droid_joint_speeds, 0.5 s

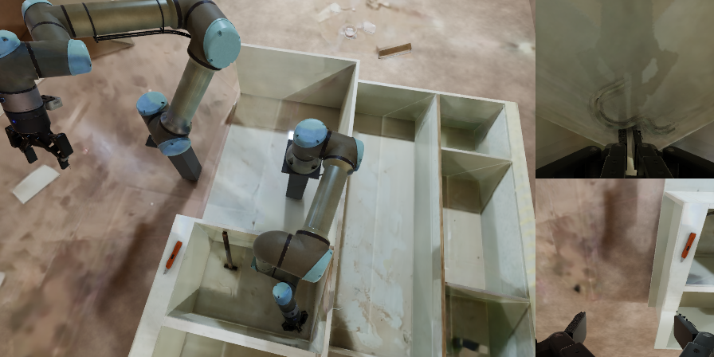R joints 44 -127 111 -96 -70 -42, 375 -370 881, 49 -1 -87, -1 100 -2, 87. L joints 80 -2 87 -200 -63 -45, 677 440 70, 43 38 -81, -65 76 1, 8. Camera 574 270 1586, -37 -8 -93, -21 98 0

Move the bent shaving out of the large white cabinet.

[0.00, 0.00, 0.00, 0.00, 0.00, 0.00, 0.00, 0.01, -0.03, 0.03, 0.05, -0.05, -0.01, 0.91]
